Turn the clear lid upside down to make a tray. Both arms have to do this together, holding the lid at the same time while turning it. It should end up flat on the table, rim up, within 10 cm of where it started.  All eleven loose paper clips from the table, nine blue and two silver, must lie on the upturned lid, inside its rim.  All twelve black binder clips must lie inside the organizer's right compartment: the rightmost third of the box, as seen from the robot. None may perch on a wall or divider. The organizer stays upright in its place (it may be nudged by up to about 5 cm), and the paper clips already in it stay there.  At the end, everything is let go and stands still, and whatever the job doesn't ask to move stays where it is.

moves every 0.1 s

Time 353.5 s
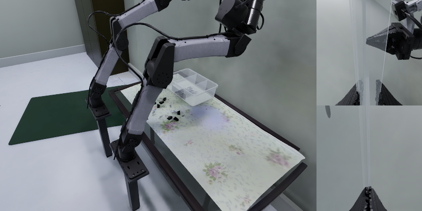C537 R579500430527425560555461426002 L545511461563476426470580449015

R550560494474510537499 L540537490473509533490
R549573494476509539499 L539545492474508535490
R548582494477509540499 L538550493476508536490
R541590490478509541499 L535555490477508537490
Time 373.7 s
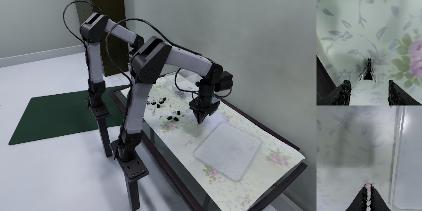C537 R547640403498600499569501428006 L472646505502600499522499403038

R563500447498536502494 L497501500
R564500448499536501494
R565503453499531498494
R566505457500527495494
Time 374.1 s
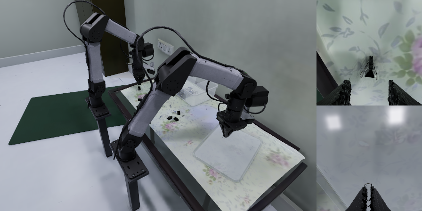C537 R571644387500600500538500408006 L471646505500600500522500403038

R545514470500519497494
R525522479499512500494
R505522489499506502494
R502517495499503501494
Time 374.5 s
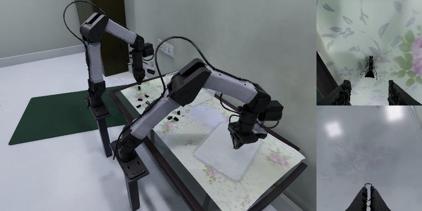C537 R578652380498600500526500403006 L471646505500600500522500403038

R502507497
R501503498
R501501498
R501500498
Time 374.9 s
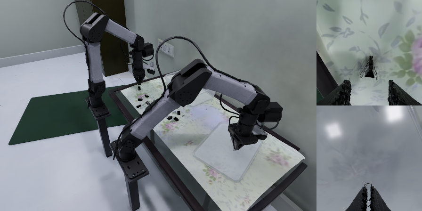C537 R579653380499600500525500403006 L471646505500600500522500403038

R500500498
R500500498
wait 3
L503507503501508499500
L506515505503516497500
L505523504502516498500
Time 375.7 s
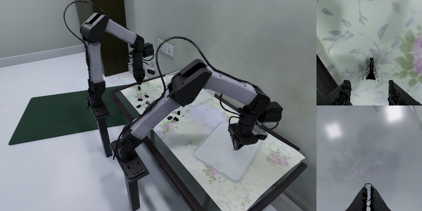C537 R579653380499600500525500403006 L472647505501600500516500401038

L501530501501513499500
L499529499500508500500
L499526499500505500500
L500520499500504500500
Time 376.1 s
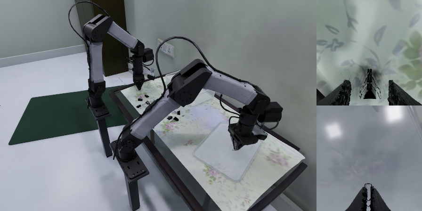C537 R579653380499600500525500403006 L471654505500600499509499400038

L499517499
L498513499
L498510499
L499508499
